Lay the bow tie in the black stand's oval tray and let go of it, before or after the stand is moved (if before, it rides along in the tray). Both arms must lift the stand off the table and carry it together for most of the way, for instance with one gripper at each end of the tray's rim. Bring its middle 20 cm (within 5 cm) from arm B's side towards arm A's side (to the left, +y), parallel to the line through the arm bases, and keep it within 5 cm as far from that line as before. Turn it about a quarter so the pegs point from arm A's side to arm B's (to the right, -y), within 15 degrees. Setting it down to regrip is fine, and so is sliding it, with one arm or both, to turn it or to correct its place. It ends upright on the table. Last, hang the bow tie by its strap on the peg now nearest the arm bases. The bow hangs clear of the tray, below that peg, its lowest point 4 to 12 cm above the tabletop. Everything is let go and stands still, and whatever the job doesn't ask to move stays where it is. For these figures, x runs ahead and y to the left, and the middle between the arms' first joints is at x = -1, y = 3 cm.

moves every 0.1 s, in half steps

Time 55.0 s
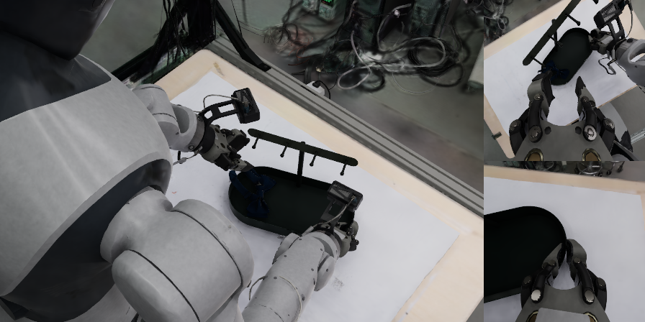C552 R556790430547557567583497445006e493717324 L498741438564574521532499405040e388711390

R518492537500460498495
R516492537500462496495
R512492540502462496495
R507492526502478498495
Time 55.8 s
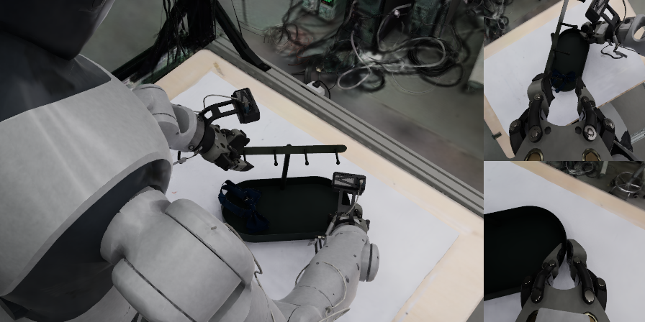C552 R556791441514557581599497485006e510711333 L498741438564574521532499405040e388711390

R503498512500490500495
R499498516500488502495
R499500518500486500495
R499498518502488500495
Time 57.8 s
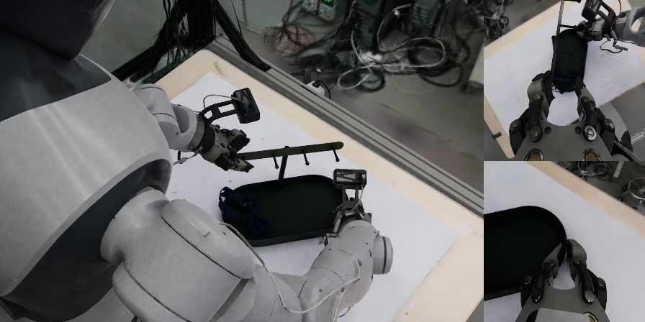C552 R555791445503557582600499498006e515707342 L498741438564574521532499405040e388711390

R496484502500492494495
R500486502502486494495
R502492502502482498495
R508500504500486500495
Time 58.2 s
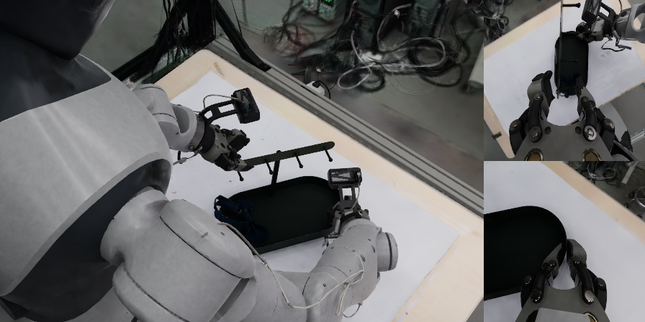C552 R552791445494557582600497509006e517705344 L498741438564574521532499405040e388711390

R512500507500488502495
R508502508500492502495
R510502506498498502495
R510498504
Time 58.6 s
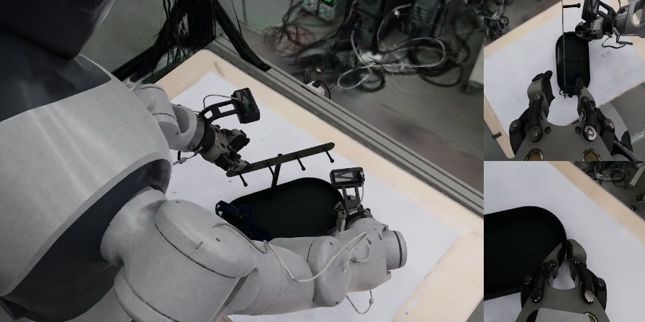C552 R553792446488557581599500515006e520700354 L498741438564574521532499405040e388711390

R510498502
R508498500
R508498500
R508498500
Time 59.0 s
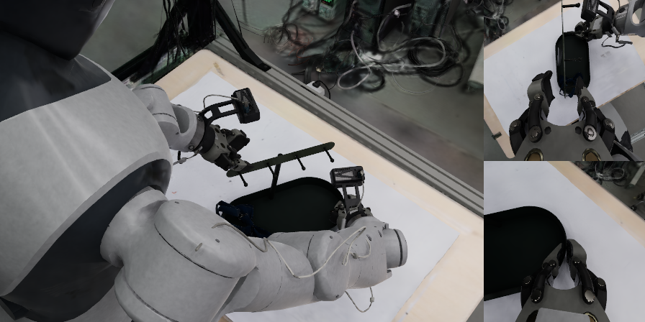C552 R553792446488557581599500515006e520699355 L498741438564574521532499405040e388711390

R508498500
R508498500
R508498500
R504498500
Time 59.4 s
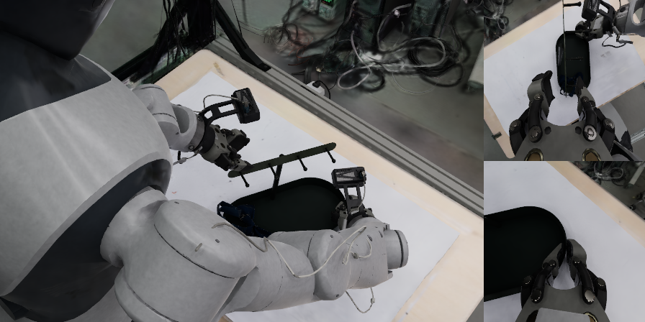C552 R553791446489557581599500514006e520699355 L498741438564574521532499405040e388711390

hold
hold
hold
hold
R500500500502500500525
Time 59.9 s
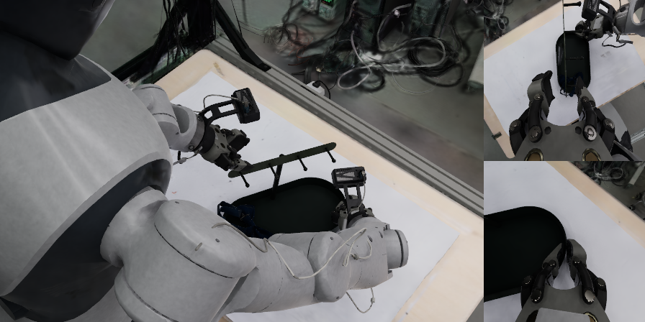C552 R554791446489557581599499514008e520699355 L498741438564574521532499405040e388711390

R500500500500500500525
R498500502498500500519
R496498502500500500505
R500504496
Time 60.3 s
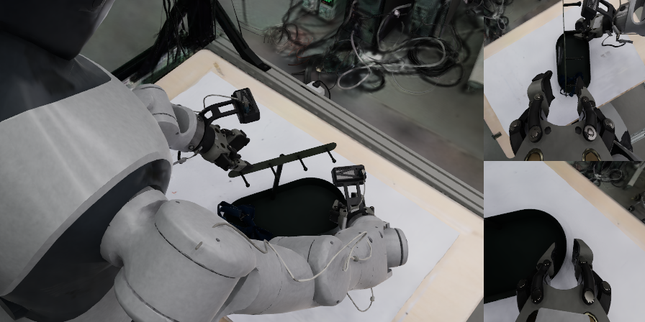C552 R554791446489557581599499514030e520700354 L498741438564574521532499405040e388711390

R500504496e500494510
R498498504
R498502496502510500500e488532448
R501504488500516500500e483538435
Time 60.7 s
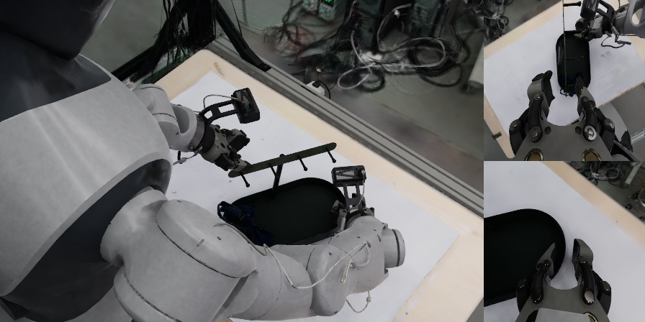C552 R554791446493557582600499509030e518703349 L498741438564574521532499405040e388711390

R499502480500524502500
R501500478500532500500
R493500476502536502500
R489502474500536502500 Le493502512
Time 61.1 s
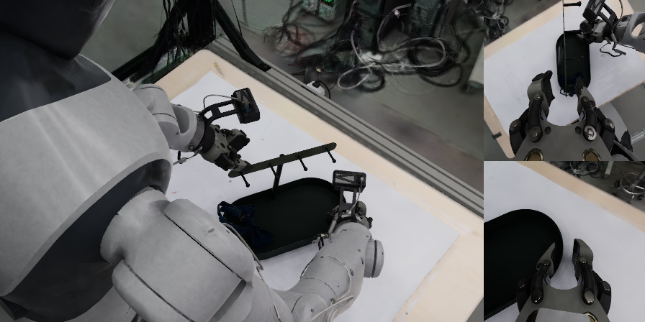C552 R556791443511557581599498489030e512710337 L498741438564574521532499405040e388711390

R489502476498536502500 Le493502514
R483500481496534504500
R481500481494534506500
R479498481492534508500
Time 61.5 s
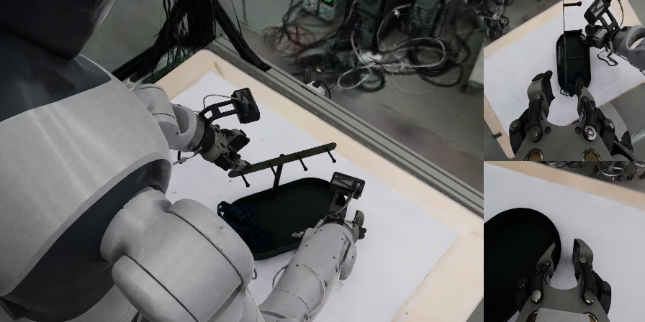C552 R556792437534561571592497460030e501715330 L498741439564574521532499405040e387712392

R477498483488532511500
R477498485489530513500
R477496489489530513500
R475498487491532512500
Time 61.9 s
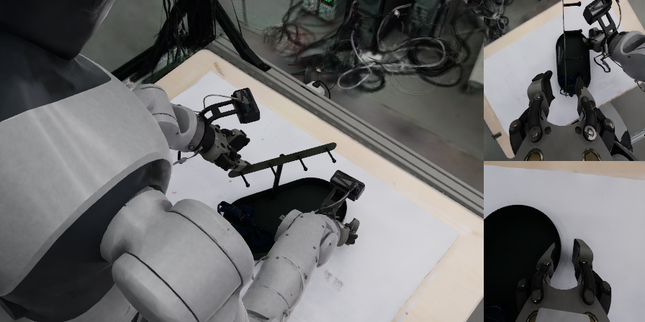C552 R554792432545570555580497439030e494716331 L498741438564574521532499405040e387712392

R473496489493532512500
R471498487494534510500
R472498491496536508500
R468500491500534506500 L508518500500496500500
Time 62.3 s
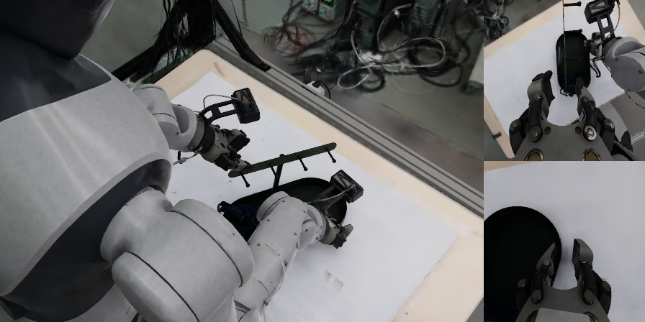C552 R552792429554574539561497421030e486717335 L498742439564574521532499405040e388712392

R466500492502534506500 L518534499498494502500
R457504486500534506500 L524538501
R451502486502532504500 L528532507
R443504485502520504500 L524528509e515504521
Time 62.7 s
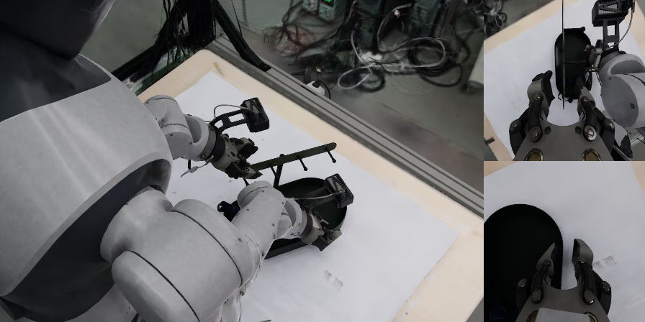C552 R547791425561574527543497410030e478716339 L502749439563575521534498406040e391712393

R439506483502512504500 L520522509e511504522
R460502490502506504500e460496496 L512512505
R468502495e470496497 L508508504
R474500493 L506506502
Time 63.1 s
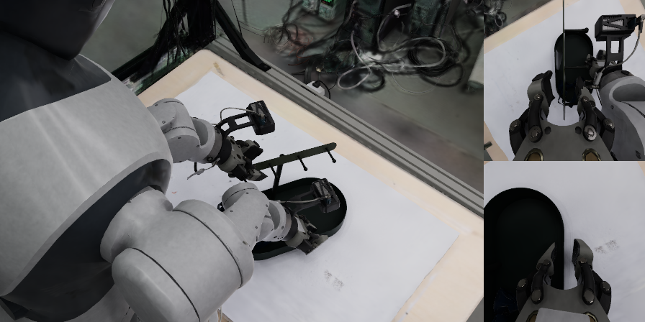C552 R539792423562574524538498408030e471716339 L505752440563575522534499406040e392712396

R480502495500500504470 L504502500500498498460
R488500501500500502470 L504500500500498498460
R492498502502500502482 L502500498500500500474e498500506
R494500502 L500500498500500500493
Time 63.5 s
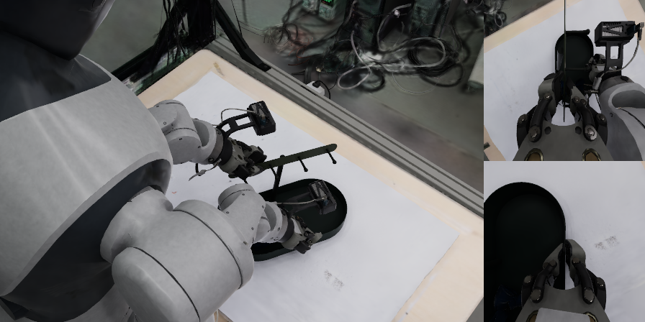C552 R537792422562575524538498408002e470716338 L505752440563574522535498406004e392712396

R494500502
R496500502
R496500502
R496484502 L500484502
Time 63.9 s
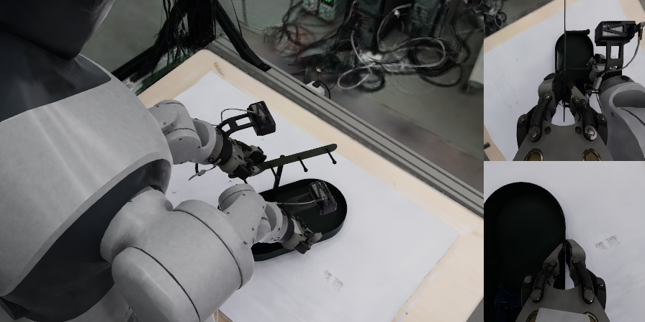C552 R537792422561575524538498408002e470716337 L505752440563575522535498406004e392712397

R496470502 L500470502
R502462504 L502464502
R504464504 L504466502
R502474504e486498503 L504474502
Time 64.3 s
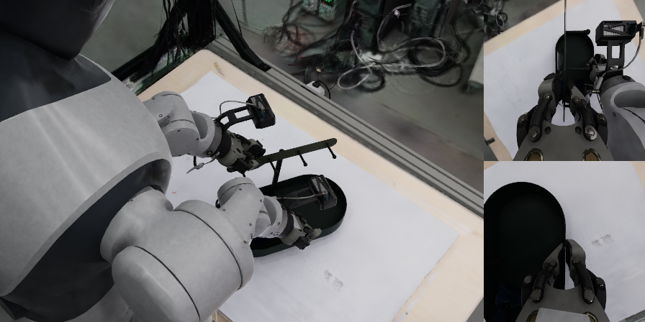C552 R536787421561576524538498408002e469716335 L505747440563575522535498406004e393712397

R504482504e484496507 L504482502
R500490504 L504488502
R502494504 L504492500e501502512
R502494504 L504494500e499502512
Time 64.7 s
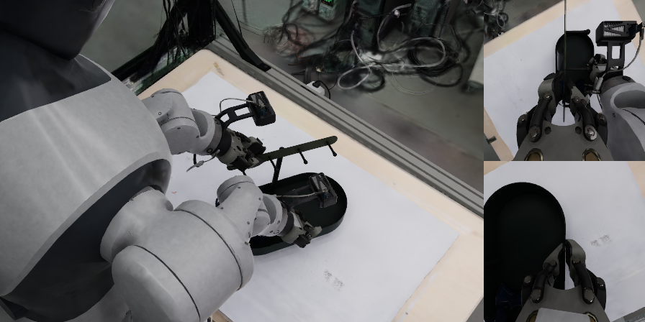C552 R536785422561576524538498408002e467715336 L505745440562575522535498406004e393713397

R502494504 L504494500
R502494504 L504494500
R502496504 L504494500
R502496502 L504496500
R502496502 L502496500
hold
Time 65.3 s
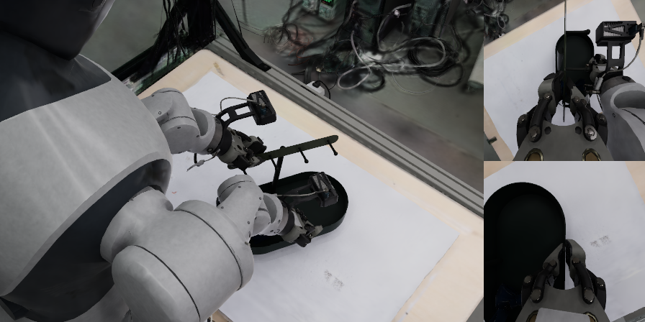C552 R537785422561575524538499408002e467715336 L505745440563575522535499406004e393713398

hold
hold
R487500525500494500499 L483500517500494500497
R472500549500486500499 L465500534500486500497
R465500562500482500499 L456502542500482500497
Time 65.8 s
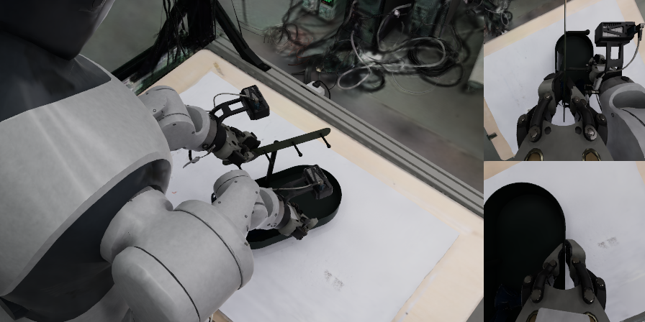C552 R534785428560575528544499410002e468715339 L501745444562574526540498409004e391713397

R465500560500482500499 L456502540500482500497
R465500560500482500499 L456502540500484500497
R465500562500484500499 L456502542500484502497
R465500562500484500499 L456502542500482502497
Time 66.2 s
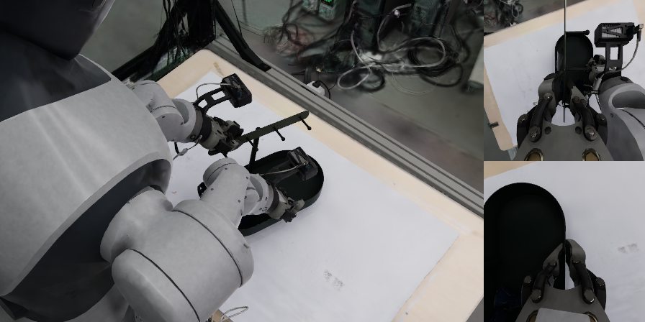C552 R528785438556575534553499415002e469714343 L494745451559575532550498413003e387712396

R465498562500482500499 L456502540500482500497
R467498560500482500499 L458502538500484500497
R467498560500484500499 L458502540500484500497
R467500560500484500499e526490535 L458504540500484502497
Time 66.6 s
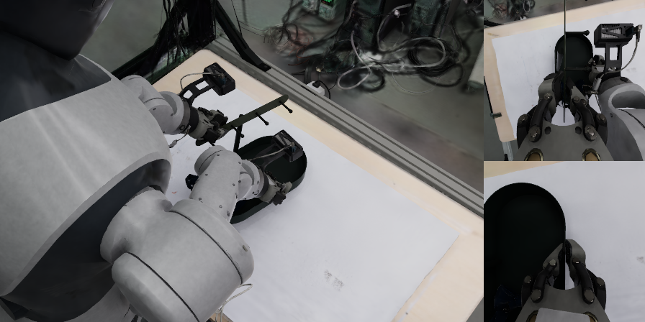C552 R520785451551576541563499423002e471712351 L485744460554574539561498421003e384712395

R465502560500484500499e528490537 L458506540500484502497
R471504559500482496499 L460510536500484502497
R474506553502486498499 L461512532500486500497
R482504535500490500499 L471512521500490500497
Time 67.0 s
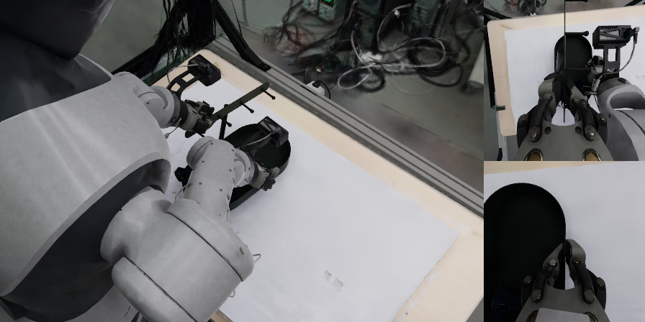C552 R514786461547575546571499429003e475710358 L478745466550574545568498427003e382712394

R485508527500494500499 L477514517500492502497
R487510525500494500499 L481518517500494502497
R489512521e519488525 L481518515498494502497
R491508516500496500499e521490519 L484516511
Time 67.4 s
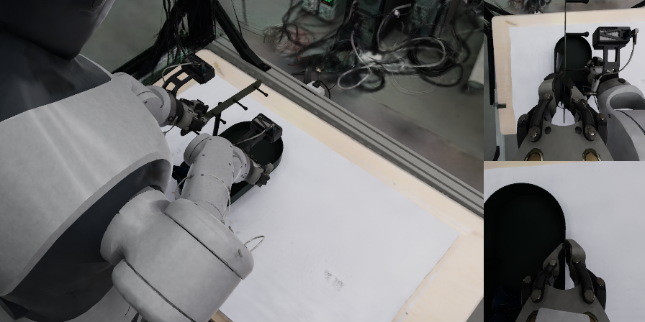C552 R510789466544576548574499432003e477707364 L475748470548574547571498430003e382711393

R499504514500494496499 L488516507500496502498
R501508512 L488518505
R498510510 L488518503
R498508508500498500498 L488518503498498502498
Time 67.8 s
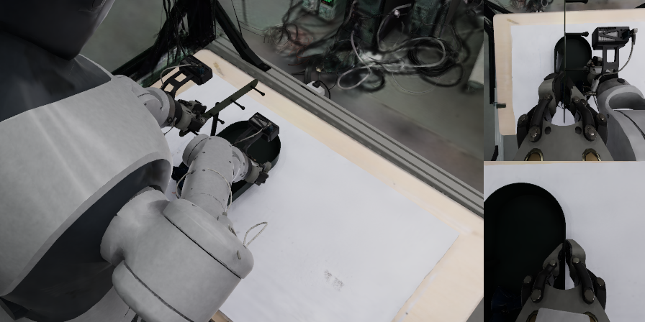C552 R509791468544575549575498434003e478704367 L474749471547574548573498431003e381711393

R502508504 L492518500
R502508502 L492518500
R502504502 L494512500
L492510498
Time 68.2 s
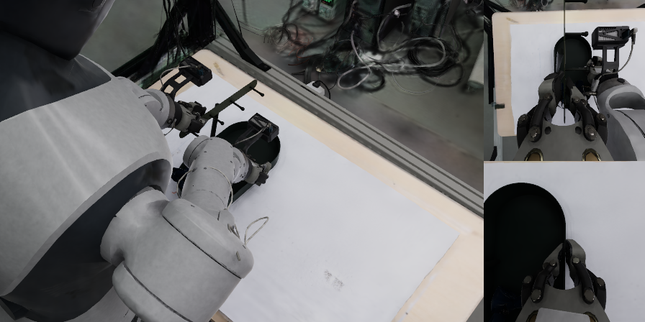C552 R509792469544575549576498435003e479703369 L474751471547574548573498431003e381711393

L494510498
L494510498
L494510498
L494510498
L494508498
L494506496
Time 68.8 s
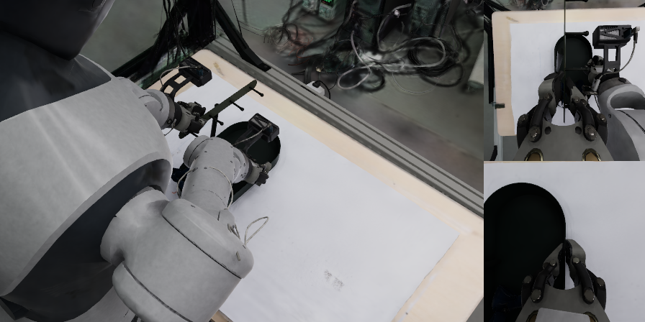C552 R509792469544575549576498435003e479703369 L473751471547574548573498432003e381711393

L496506498
L498504498
hold
hold
hold
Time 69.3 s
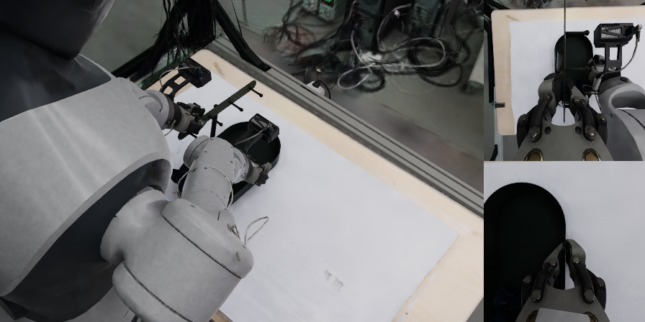C552 R509792469544575549576498435002e479703369 L473752471547574548573498432003e381711393

R500500500500500500529 L500500500500500500527
R500500500500500500529 L500500500500500500527
R502500500500500500521 L502496500500500498520
R502502498500500500505 L502494502500500498505
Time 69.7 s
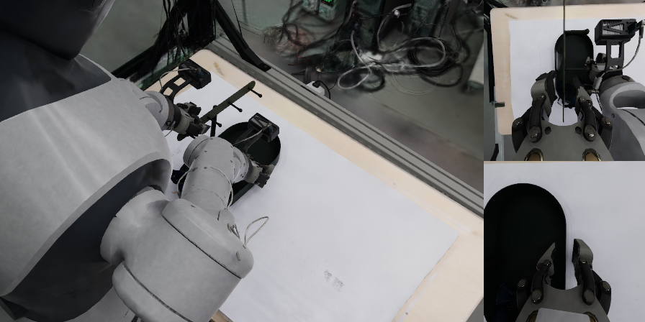C552 R509792469544575549576499435030e479703369 L473752471546575547573498432029e381711393

L502496502
hold
R502502496
R498476494500500500505 L487474485502500500505
R494452490500498500505 L473452469502500500505
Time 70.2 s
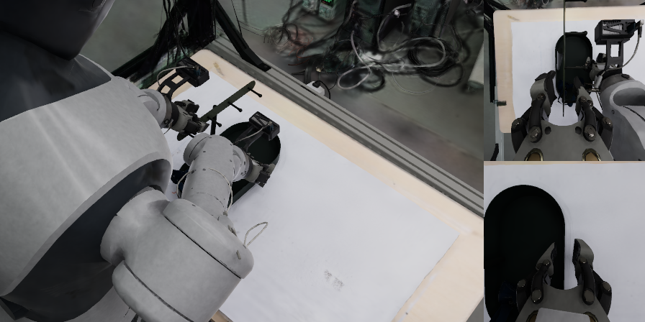C552 R509788468544576549576498435033e479706365 L471749469547574548573498432032e379710391

R501446484506490498500 L468458455502504496540
R509456476508482496500 L470472451502508494540
R522472461508476494500 L470500449502514490539
R528476457510470494500e554534406 L472518451503518486520
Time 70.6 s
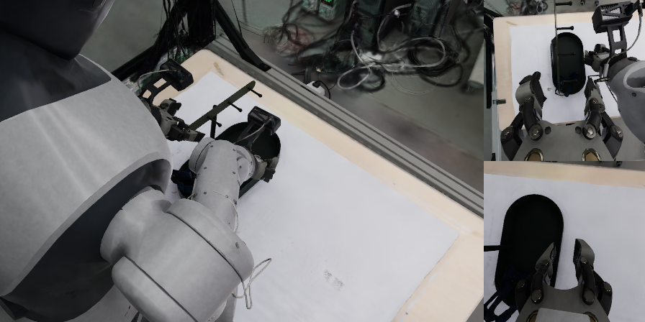C552 R510779465537571560585501447035e482713350 L466744460556569546567495426079e368706385

R536480448510470494500e562526403 L462544464504516490509
R540480446510468492500 L465554474504514492500
R538480446510468494500 L465564482504512492500
R540480446512468493500 L467566485504512492500
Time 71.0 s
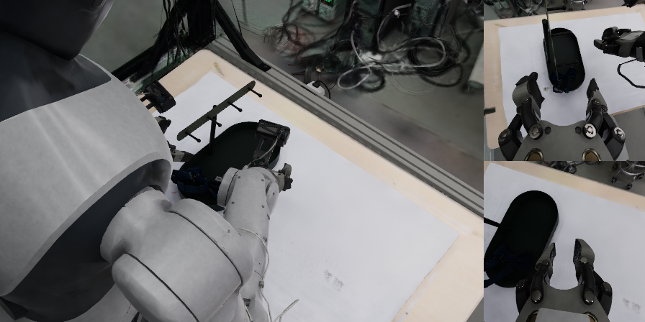C552 R516774456523564573595501470035e494716332 L461753456567561542558492419084e357700383

R544480446512470493500 L465568490502512494500
R544482444512470495500 L468566491504510494500
R542480448512472495500 L470562493504508492500
R540484454508476496500 L476558491502508494500
